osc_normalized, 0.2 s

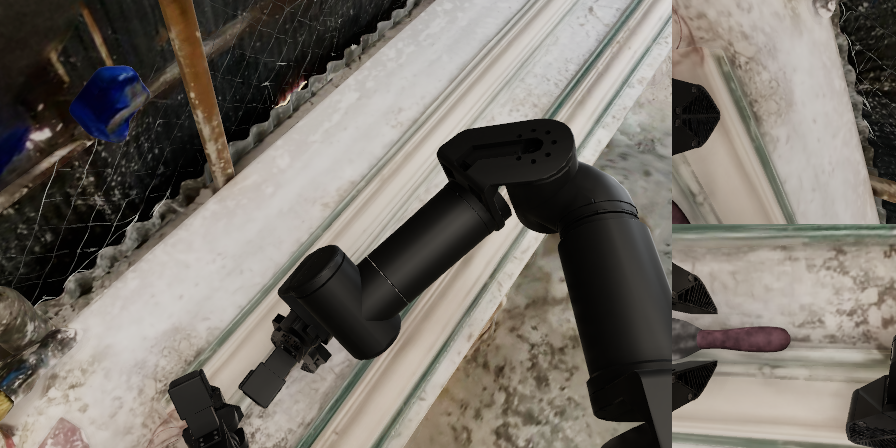R 424 -211 45, 19 1 -98, 98 5 19, 44. L 483 -69 56, 66 -31 -68, -42 -91 1, 0. Camera 172 -11 932, 34 -43 -84, -79 -62 0

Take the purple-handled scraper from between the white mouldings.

[0.006, 0.005, -0.032, 0.004, 0.009, 0.008, 0.39, 0.000, 0.000, 0.000, 0.000, 0.000, 0.000, 1.00]
